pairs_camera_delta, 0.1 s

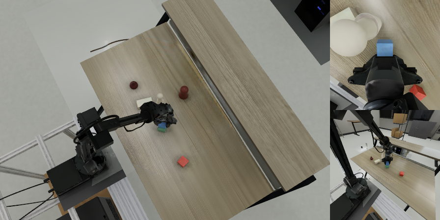R -9 46 1092, 0 29 96, 98 17 -5, 27. Camera 1105, 1 -29 -96

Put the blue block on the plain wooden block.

position x=-8 y=-7 z=-22 rotation rx=+0.4 ry=+1.4 rz=+4.1 grip=-27
